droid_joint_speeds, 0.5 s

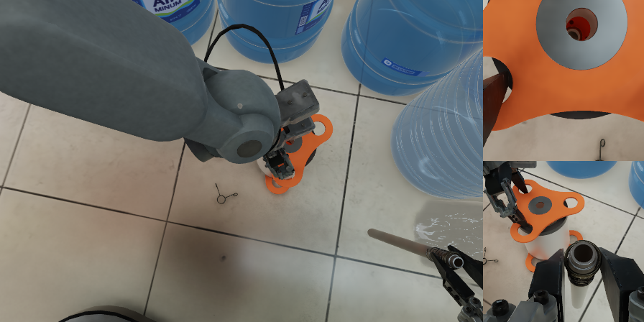R joints -37 -8 -40 128 62 1 -4, 355 -212 380, 55 55 -63, 71 -71 0, 22. L joints -18 -71 101 -86 -115 22 -24, 456 20 151, 21 -19 -96, -66 -75 1, 87. Camera 290 28 772, 18 7 -98, 41 -91 1

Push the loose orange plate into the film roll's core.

[0.00, 0.00, 0.00, 0.00, 0.00, 0.00, 0.00, 1.00, 0.00, 0.00, 0.00, 0.00, 0.00, 0.00, 0.00, 0.34]
